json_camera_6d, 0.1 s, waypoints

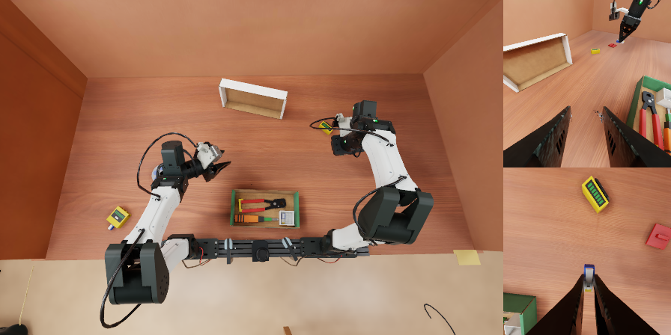R 320 -69 825, -1 12 99, 99 -10 2, 13. L -95 -33 778, 78 -31 54, 51 82 -26, 44. Camera 878, 0 -30 -95
{"right": {"position": [0.320, -0.069, 0.825], "rotation": [-0.103, -0.988, 0.118, 0.995, -0.102, 0.021], "gripper": 0.013}, "left": {"position": [-0.095, -0.033, 0.778], "rotation": [0.368, -0.477, -0.798, 0.508, 0.822, -0.257], "gripper": 0.044}}

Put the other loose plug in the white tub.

{"right": {"position": [0.287, -0.019, 0.810], "rotation": [-0.057, -0.991, 0.119, 0.998, -0.057, 0.006], "gripper": 0.000}, "left": {"position": [-0.095, -0.033, 0.777], "rotation": [0.367, -0.469, -0.803, 0.507, 0.825, -0.250], "gripper": 0.044}}
